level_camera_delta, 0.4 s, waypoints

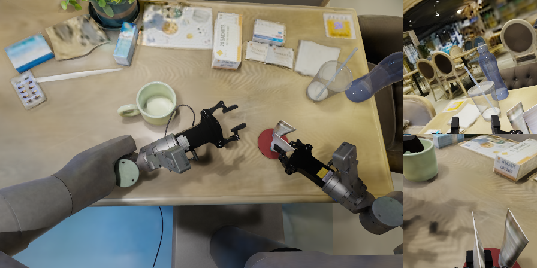R 253 638 151, -66 36 66, 71 1 70, 12. L 115 537 189, 89 -16 42, 45 35 -82, 38. Camera 707, 7 96 27, 100 -8 0

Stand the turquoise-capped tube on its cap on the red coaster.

R498504500496502503488 L500500500500500500501
